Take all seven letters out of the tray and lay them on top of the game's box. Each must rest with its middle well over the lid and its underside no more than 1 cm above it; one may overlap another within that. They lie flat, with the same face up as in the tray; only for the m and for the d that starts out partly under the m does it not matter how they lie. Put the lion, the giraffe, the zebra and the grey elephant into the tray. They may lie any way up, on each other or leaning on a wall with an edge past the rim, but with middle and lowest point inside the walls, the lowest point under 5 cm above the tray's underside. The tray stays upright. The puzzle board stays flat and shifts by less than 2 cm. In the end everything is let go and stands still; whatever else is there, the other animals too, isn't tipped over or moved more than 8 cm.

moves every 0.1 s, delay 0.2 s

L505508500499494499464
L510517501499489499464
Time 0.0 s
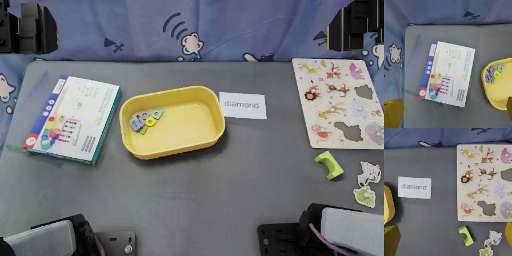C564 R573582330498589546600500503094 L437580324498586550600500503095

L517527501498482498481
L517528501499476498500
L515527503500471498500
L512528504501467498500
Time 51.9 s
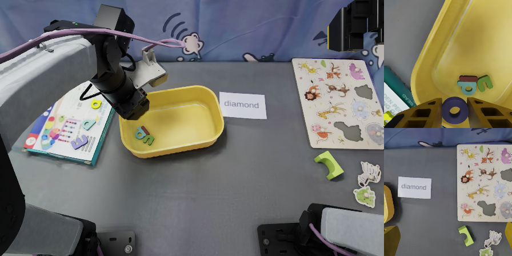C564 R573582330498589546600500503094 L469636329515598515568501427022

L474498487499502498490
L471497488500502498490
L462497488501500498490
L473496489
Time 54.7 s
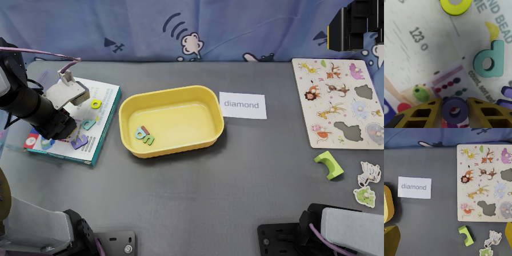C564 R573582330498589546600500503094 L431648322514598515577499436022

hold
hold
hold
L500489500500500500514
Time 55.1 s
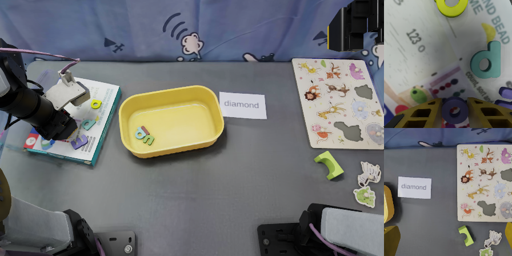C564 R573582330498589546600500503094 L431648322515598516576499435022

L500479500500500500513
L506468500499507504510
L511458502498514508500
L523461500496520511500
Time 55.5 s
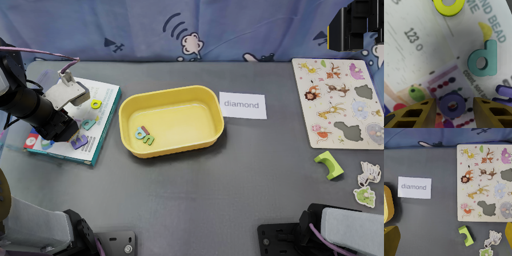C564 R573582330498589546600500503094 L431645322515598515576498435034

L533470496493523513500
L537481491490522514500
L536486491490521515500
L534487494492520515500
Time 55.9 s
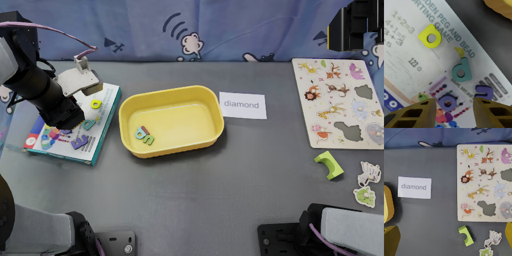C564 R573582330498589546600500503094 L442636324509599509558502419034

L533488496493519516500
L531492496493518515500
L527496497493515514500
L519497497494511513500
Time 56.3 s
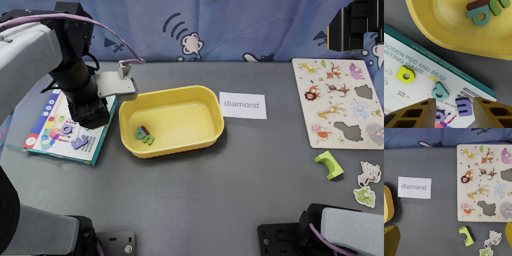C564 R573582330498589546600500503094 L457634323499600502534503406034

L514498498496507511500
L511498499498505509500
L509498499498504508500
L507498500499503507500
